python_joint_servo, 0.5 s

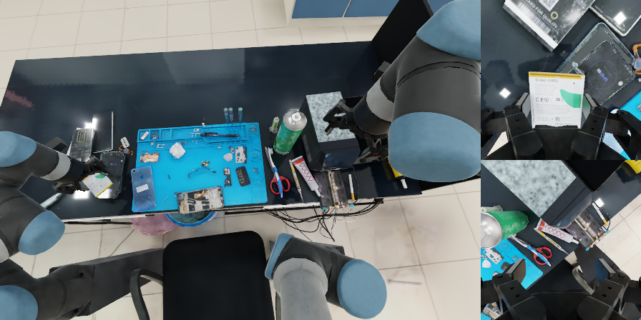R joints -204 -117 117 -88 -91 19, 320 -398 290, -4 0 -100, -67 -74 3, 85. L joints -214 -98 144 -136 -90 -75, 334 335 53, 0 -1 -100, 66 -75 0, 63. Camera 138 -138 755, 31 -2 -95, -7 -100 0
right.servo_j([-3.557, -2.036, 2.038, -1.536, -1.586, 0.323])
right.gripper.move(0.085)
left.servo_j([-3.732, -1.712, 2.511, -2.370, -1.574, -1.314])
left.gripper.move(0.063)

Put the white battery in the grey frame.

left.servo_j([-4.016, -1.569, 2.392, -2.396, -1.574, -1.987])
left.gripper.move(0.023)
